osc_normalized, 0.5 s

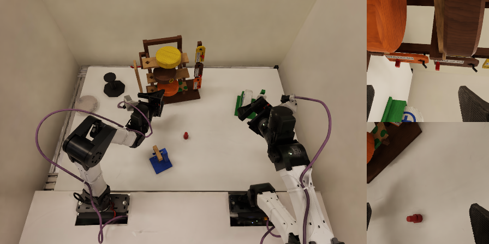R 266 -256 279, 90 6 -42, -23 -77 -59, 82. L 437 85 156, 97 -18 -14, 12 -9 99, 72. Camera -166 -8 964, 50 -1 -86, 0 -100 1

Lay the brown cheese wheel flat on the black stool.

[0.000, 0.000, 0.000, 0.000, 0.000, 0.000, -1.00, 0.079, -0.020, 0.004, -0.011, -0.017, 0.008, -0.74]
